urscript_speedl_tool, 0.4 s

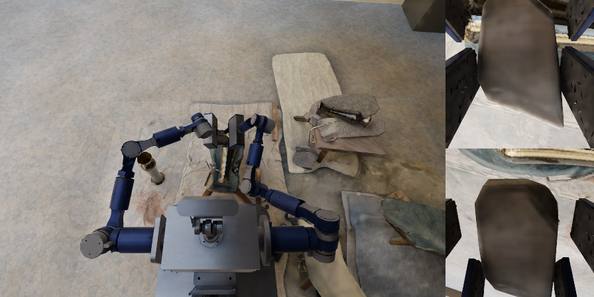R -2 1053 664, -42 88 24, 0 26 -96, 70. L -39 1037 657, 25 93 26, 1 27 -96, 50. Camera 1502, -1 87 50, 100 1 0

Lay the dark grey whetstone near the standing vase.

speedl(in_tool([0.036, 0.010, -0.030, -0.03, 0.01, 0.00]), a=5) # right
rq_move(46) # right
speedl(in_tool([-0.034, 0.021, 0.004, -0.01, 0.01, -0.06]), a=5) # left
rq_move(225) # left
